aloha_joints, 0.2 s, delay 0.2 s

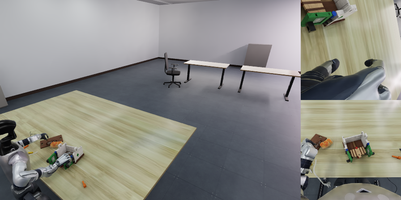R joints 57 -85 -14 -43 -5 23 -54, 242 -251 215, 72 29 -63, 69 -20 70, 40, tips -2 70 136, 0 124 134, -12 81 87, -26 81 86, -39 85 77. L joints -19 41 -13 7 18 62 0, 341 333 84, 46 -16 -87, 50 86 10, 29, tips 2 75 134, 1 119 134, 12 82 88, 27 82 88, 40 85 79. Camera -206 -1270 1109, 76 50 -41, 55 -84 0
[-0.338, 0.710, -0.229, 0.126, 0.317, 1.078, -0.006, 0.32, 0.002, 0.075, 0.134, 0.001, 0.119, 0.134, 0.012, 0.082, 0.088, 0.027, 0.082, 0.088, 0.040, 0.085, 0.079, 0.986, -1.482, -0.244, -0.748, -0.082, 0.402, -0.950, 0.44, -0.002, 0.070, 0.136, 0.000, 0.124, 0.134, -0.012, 0.081, 0.087, -0.026, 0.081, 0.086, -0.039, 0.085, 0.077]

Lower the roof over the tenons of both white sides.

[-0.474, 0.673, -0.245, 0.370, 0.300, 1.045, -0.020, 0.30, 0.002, 0.075, 0.134, 0.001, 0.119, 0.134, 0.012, 0.082, 0.088, 0.027, 0.082, 0.088, 0.040, 0.086, 0.079, 0.986, -1.482, -0.244, -0.748, -0.082, 0.402, -0.950, 0.48, -0.002, 0.070, 0.136, 0.000, 0.123, 0.134, -0.011, 0.081, 0.086, -0.026, 0.081, 0.086, -0.039, 0.085, 0.077]
